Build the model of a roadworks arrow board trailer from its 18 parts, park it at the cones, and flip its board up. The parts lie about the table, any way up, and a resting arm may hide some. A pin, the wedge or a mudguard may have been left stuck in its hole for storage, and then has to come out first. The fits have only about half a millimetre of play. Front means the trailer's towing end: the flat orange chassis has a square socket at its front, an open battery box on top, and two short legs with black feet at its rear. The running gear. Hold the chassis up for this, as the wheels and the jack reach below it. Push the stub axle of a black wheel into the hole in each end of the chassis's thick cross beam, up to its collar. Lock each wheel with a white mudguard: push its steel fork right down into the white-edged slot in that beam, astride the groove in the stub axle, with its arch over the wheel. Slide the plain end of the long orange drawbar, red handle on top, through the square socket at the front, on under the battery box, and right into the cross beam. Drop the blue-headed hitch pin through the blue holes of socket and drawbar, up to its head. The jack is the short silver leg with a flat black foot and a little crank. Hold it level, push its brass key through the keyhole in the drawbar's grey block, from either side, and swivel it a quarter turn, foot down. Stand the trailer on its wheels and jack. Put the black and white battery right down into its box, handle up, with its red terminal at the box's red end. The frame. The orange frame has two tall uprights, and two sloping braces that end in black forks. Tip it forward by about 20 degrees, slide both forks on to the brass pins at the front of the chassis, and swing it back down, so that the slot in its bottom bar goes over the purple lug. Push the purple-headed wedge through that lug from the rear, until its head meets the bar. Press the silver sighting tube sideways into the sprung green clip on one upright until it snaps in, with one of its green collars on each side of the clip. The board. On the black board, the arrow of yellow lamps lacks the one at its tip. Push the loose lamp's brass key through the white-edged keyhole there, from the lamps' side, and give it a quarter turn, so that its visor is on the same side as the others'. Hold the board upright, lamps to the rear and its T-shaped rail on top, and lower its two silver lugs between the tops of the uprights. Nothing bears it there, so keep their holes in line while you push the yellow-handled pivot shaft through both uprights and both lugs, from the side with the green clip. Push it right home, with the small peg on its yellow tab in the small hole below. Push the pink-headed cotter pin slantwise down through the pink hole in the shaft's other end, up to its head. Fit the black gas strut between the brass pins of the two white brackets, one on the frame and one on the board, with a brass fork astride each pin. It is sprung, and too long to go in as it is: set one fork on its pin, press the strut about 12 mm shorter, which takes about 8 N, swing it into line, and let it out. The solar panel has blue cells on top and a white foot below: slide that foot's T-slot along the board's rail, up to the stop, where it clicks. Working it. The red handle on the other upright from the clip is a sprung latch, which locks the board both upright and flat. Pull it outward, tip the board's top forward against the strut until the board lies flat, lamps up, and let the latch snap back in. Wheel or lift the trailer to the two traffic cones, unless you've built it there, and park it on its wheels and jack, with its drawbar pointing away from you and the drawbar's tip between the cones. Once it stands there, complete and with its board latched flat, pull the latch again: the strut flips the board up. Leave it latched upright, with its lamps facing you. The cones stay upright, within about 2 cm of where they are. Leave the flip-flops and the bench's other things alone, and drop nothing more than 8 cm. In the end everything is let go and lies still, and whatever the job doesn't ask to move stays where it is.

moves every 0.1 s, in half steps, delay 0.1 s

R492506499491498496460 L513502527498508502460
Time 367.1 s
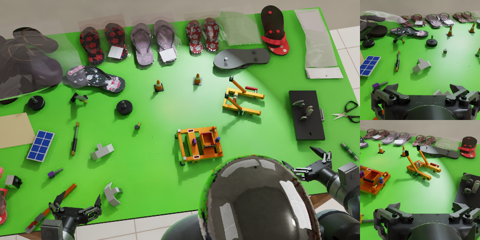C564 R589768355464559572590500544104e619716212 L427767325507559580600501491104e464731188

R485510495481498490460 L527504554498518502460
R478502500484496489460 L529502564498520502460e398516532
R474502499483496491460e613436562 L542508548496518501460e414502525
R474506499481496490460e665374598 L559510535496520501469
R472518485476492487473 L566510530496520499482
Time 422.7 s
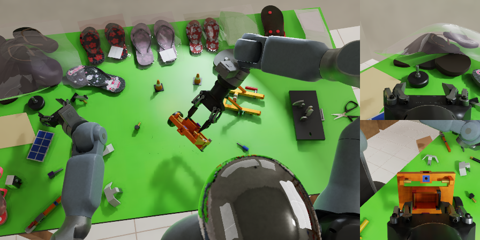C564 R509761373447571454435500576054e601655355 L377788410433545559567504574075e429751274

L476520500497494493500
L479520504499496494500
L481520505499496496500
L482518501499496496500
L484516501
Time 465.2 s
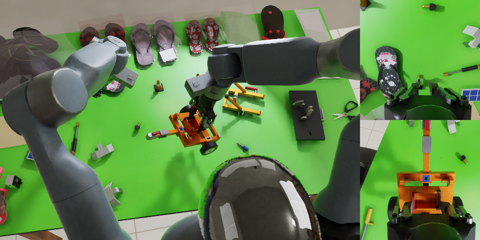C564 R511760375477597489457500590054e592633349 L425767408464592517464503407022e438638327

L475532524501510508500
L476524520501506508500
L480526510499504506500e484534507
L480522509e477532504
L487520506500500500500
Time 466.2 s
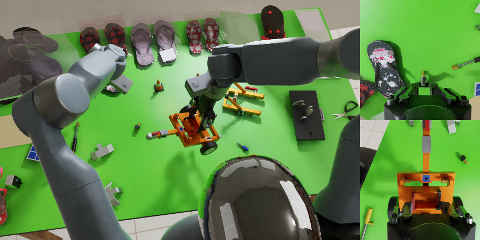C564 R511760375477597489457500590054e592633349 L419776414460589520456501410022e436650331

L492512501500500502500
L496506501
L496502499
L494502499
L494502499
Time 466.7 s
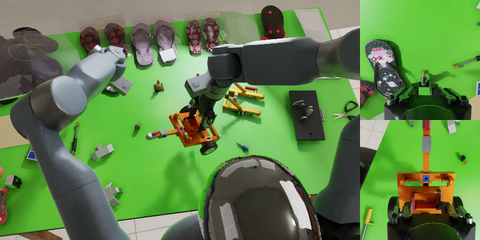C564 R511760375477597489457500590054e592633349 L418778414459589520456500410022e434652331

L494502499
L496502497
L496502497
L496502497
L496502497
L496502497
L496502497
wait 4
L495512503
L489524506
L486528508
L486526510
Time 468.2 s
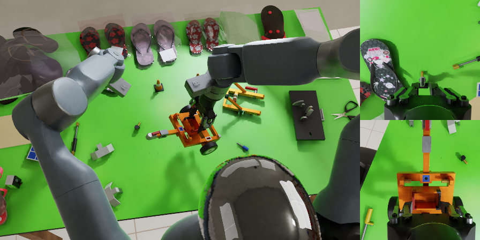C564 R511760375477597489457500590054e592633349 L416782414459589520456500410022e433656332

L486530512e486536501
L483536513e485544503
L490528508
L494514509
L500502510502500498479
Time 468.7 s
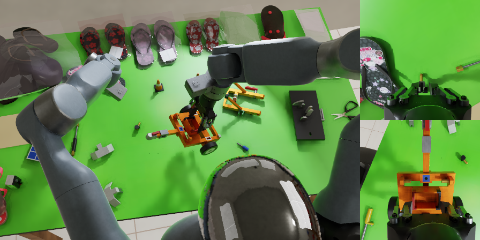C564 R511760375477597489457500590054e592633349 L412789416459589520456500410022e432663333

L503500507500500498479
L503498505500500498488
L504498503500500498489
L504498503500500498489
L504490503
L504482503
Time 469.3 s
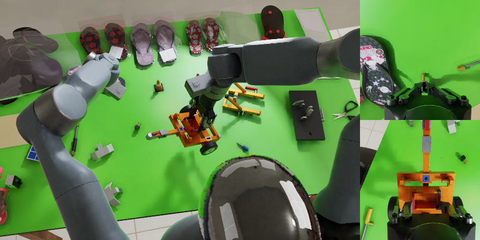C564 R511760375477597489457500590054e592633349 L412789416459589519456500410012e431662332

L513474494
L525472484
L532472480e483474485
L533474478e481476484
L521484488
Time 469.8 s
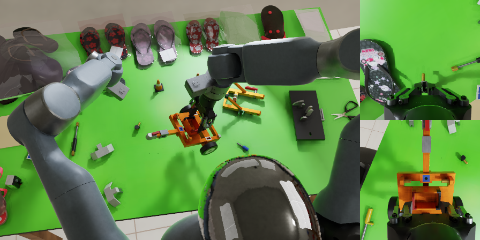C564 R511760375477597489457500590054e592633349 L416783411459589519457500410012e429658330

L511492498
L503496505
L501494506
L503494507
L503494505
L503494505
L503494507
L503496507
L503496507
L503496505
L503496505
L503496505
R502500502503486496490 L519488487510506488490
R502498502503470493490 L534480468517512475490
R501498506506466489490 L542476447518514471490
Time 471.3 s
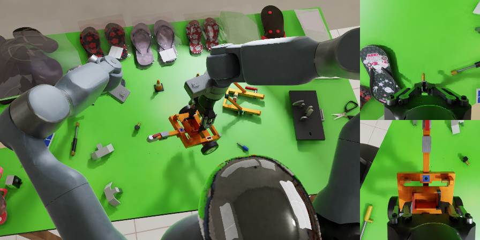C564 R511761374481597488447500585054e590633349 L419780408468591527454510412012e422654324

R500496512508468489490 L555478443518514471490
R501498508505480495490e493506505 L540488461510510481490
R501498506505482495490e501510506 L538486460509508483490
R501500504507474495490 L543478455515510476490
R498500502505480495490 L530484459510508481490
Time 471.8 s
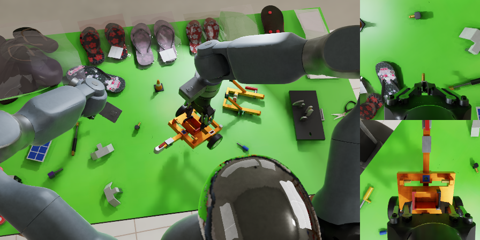C564 R511760375490599490428499569054e584633350 L429775397490591541450531419012e406649306

R498498502505480495490 L536486458510510481490
R499496506507472493490e493506505 L545476455517512477490
R499496508507480495490e503512507 L533484455510508481490
R495500503507482497490 L539484454510508481490
R502502502507474495490 L545474457517510477490e456530410
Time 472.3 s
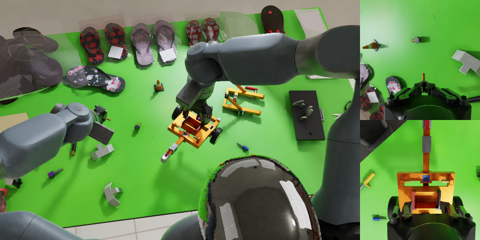C564 R510760376496600494416499554054e581633350 L438771387509586551450548428012e394651287

R500500500505478495490 L535486456510508481490e463530424
R502498502507478495490e505510505 L539482456510508481490
R503498505509474496490e509512506 L545472455517510477490
R498502498504480499490 L536484458512508480490
R499504494502490498490 L540482459512510480490
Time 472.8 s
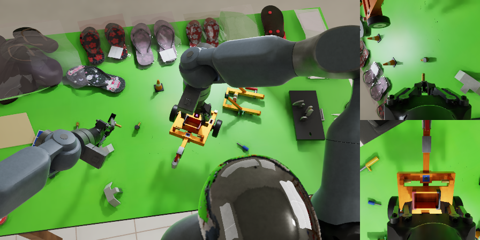C564 R510759377499600500406500534054e581634351 L447767375528577558455564437012e386660266

R500502500 L545472457517510477490
Re515518509 L536482458510506481490
Re519522510 L540478461512508482490
L546472458517510477490
L538484460510508479490
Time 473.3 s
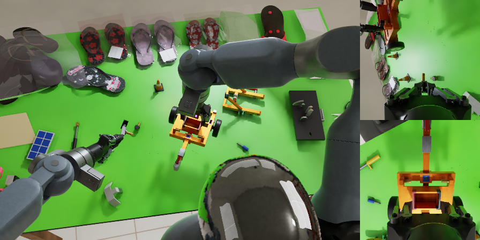C564 R510760376500600500406500533054e583636352 L457762364546562564464579450012e385673245

L539480465512508480490
R504502503 L544472459517510477490
Re515518507 L538484462510508479490
Re515520507 L539484467512506480490
L548480460517510477490
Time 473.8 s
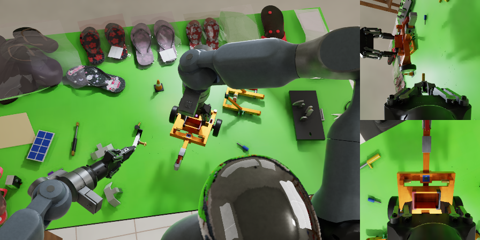C564 R510760377500600500406500533054e584638353 L467756355561544566475589463012e388686229

L542490461510508481490
L535490474509506483490
L543486475512508482490
Re509514506 L539494475507508483490
Re511516506 L525494486506504489490
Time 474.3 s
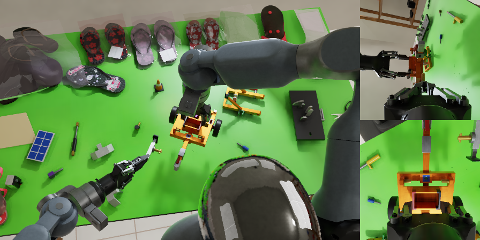C564 R510760377500600501406500533054e585639353 L478754346572527564489596473012e390690226

L519498495503502494490
L520498504
L519498506
L520496504
L516496503
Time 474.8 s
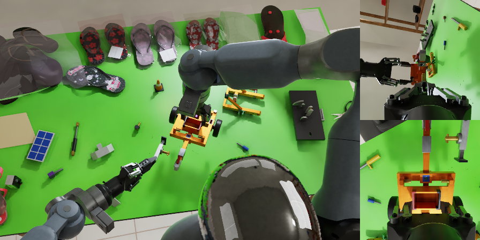C564 R510760377500600500406500533054e586641354 L483754346573525564491596474012e390693227

L514496503
Re507512503 L512498502
Re509514504 L512498502502500498490
L512496502
L507498503
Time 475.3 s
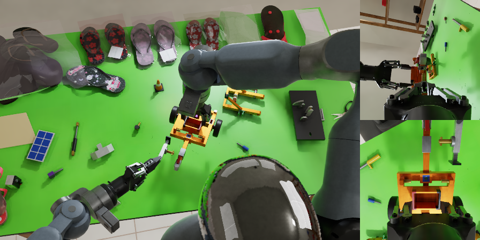C564 R510760377500600500406500533054e587642354 L486755346573524564491596474012e391697226

L504496503
hold
hold
hold
L506498499
L510498500
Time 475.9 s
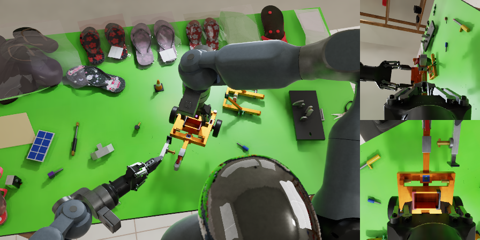C564 R510760377500600500406500533054e587642354 L487754346573523564491596475012e392698226

L513498498
L506498499
L504498501
hold
hold
